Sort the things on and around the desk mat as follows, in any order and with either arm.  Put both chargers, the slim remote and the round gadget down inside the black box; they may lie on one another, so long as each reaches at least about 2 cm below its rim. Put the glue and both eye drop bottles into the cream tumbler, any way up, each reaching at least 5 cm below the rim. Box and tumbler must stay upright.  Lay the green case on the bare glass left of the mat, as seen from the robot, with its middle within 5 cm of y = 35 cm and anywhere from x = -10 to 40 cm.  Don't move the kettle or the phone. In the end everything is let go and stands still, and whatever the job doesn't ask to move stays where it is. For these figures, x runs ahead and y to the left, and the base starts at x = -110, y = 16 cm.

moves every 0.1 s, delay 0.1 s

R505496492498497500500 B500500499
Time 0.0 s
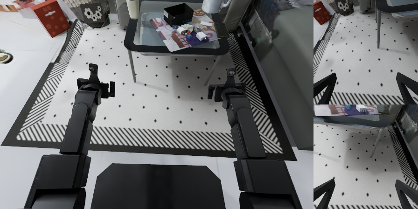C561 R579632347512553584599484496099e583608228 L439632349491554584599515501100e433609232

R510492482497494500500
R520483474497492499500
R528480469496491498500
R528477472497492498500
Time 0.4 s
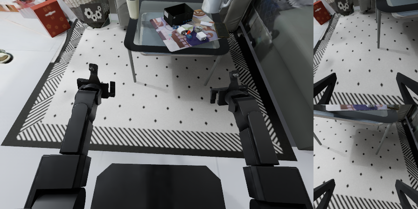C561 R580630338499559580599488510099e590606223 L439632349491554584599515501100e433609232

R525476473497492498494
R522477471497490498494
R524478471497491497500
R526479470496492497500
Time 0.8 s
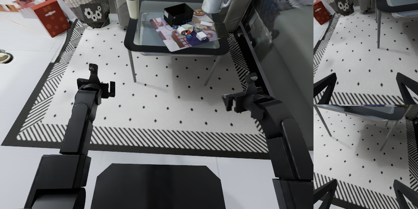C561 R587624327488565575596489524093e603599214 L439632349491554584599515501100e433609232

R523479471496490498500
R522480472496491497500
R524481471496491497494
R520479470496490498494
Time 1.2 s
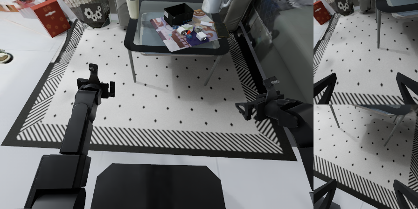C561 R592618316476569568592493539091e615590206 L439632349491554584599515501100e433609232

R523482470495491496500
R523480472495491496500
R521481471495490497500
R521482472495491497500
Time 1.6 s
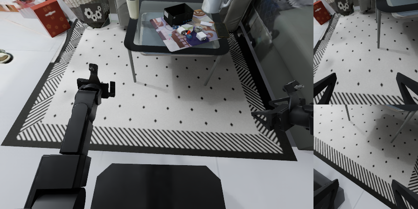C561 R599612304468574559585496552087e625577200 L439632349491554584599515501100e433609232

R520483473495492497495
R517485477496492497495
R515488481496494496500
R513490485497496497500
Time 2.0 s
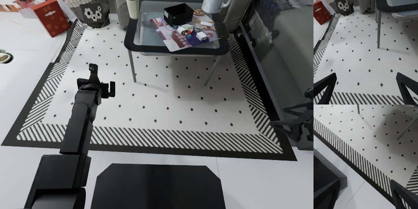C561 R605606294463578550579499561082e632566195 L439632349491554584599515501100e433609232

R510492488498496498500
R509493490498497498500
R509494492498498498500
R509495493498498498500
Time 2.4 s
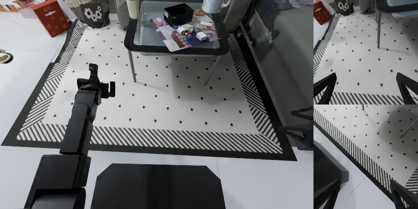C561 R607604290461580546576500565082e635560193 L439632349491554584599515501100e433609232

R508496493498498498500
R509496494
R509496494498499499500
R508497495
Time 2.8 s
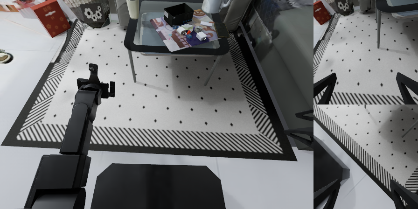C561 R607603287459580544574501567082e635558192 L439632349491554584599515501100e433609232

R509498498
R506499499
R504499499
R504499500
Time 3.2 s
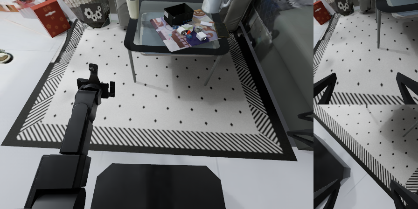C561 R608602287460581543574501567082e636557191 L439632349491554584599515501100e433609232

R504499500
R504499500
R504499500
R504499500
R504499500
R503499500
hold
B505499501
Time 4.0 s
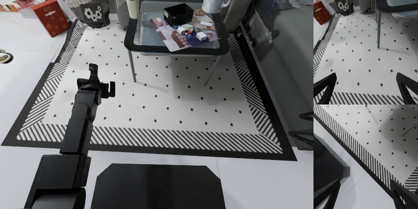C561 R609602287460581543574501567082e636556192 L439632350491554584599515501100e433609233

B510498503
B514496504
B518495505
B520494505
B520494505
B521494505
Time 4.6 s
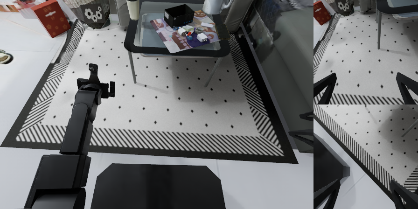C560 R612602294461581543575501567082e638556199 L442632358492554584599515500100e435609240

B521494505
B521494505
B520494505
B520494506
